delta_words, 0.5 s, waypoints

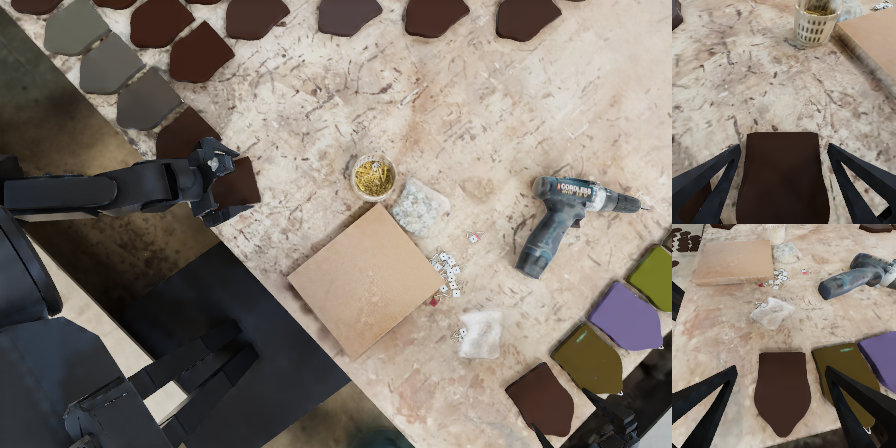R 367 730 -236, -40 67 62, 84 -1 54, 98. L -177 792 156, 67 71 19, 27 0 -96, 98. Camera 819, 0 100 10, 100 0 0

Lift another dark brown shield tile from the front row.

R left 122 up 49 away 71 tipaway 13 cw 1 tipleft 9 open 1 L left 2 down 14 away 4 tipaway 0 open 1
